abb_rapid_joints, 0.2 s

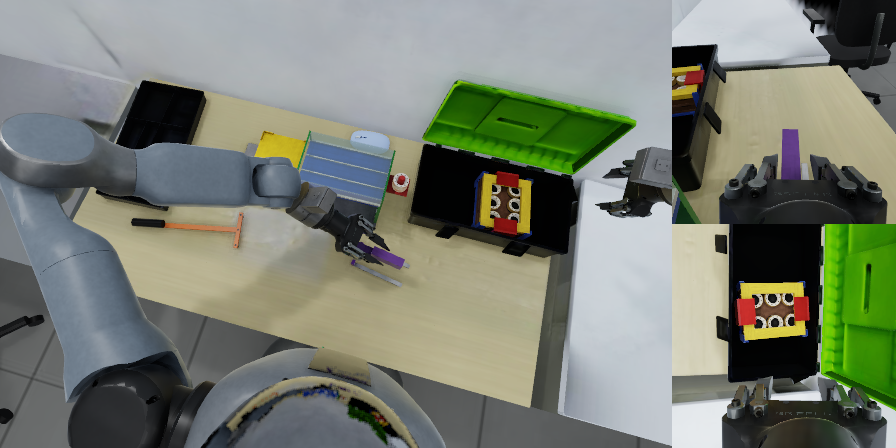R joints -80 -59 24 97 59 3 -39, 516 -398 293, 34 0 -94, 94 0 34, 49. L joints 145 45 -81 -105 -62 -6 31, 343 -43 106, -15 -81 -57, -98 18 -1, 36. Camera 124 8 948, 30 8 -95, 25 -97 0
T_ROB_R: MoveAbsJ [-79.9,-59.3,23.5,97.2,59.0,3.2,-38.9], vmax, fine, tool0;
T_ROB_R: g_MoveTo 49.4;
T_ROB_L: MoveAbsJ [144.8,45.2,-80.8,-105.0,-61.6,-6.4,30.6], vmax, fine, tool0;
T_ROB_L: g_MoveTo 35.9;

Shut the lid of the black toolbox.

T_ROB_R: MoveAbsJ [-84.4,-60.8,28.6,92.4,60.9,1.3,-40.9], vmax, fine, tool0;
T_ROB_R: g_MoveTo 49.7;
T_ROB_L: MoveAbsJ [141.3,40.4,-80.1,-105.9,-61.4,-6.5,35.1], vmax, fine, tool0;
T_ROB_L: g_MoveTo 35.7;
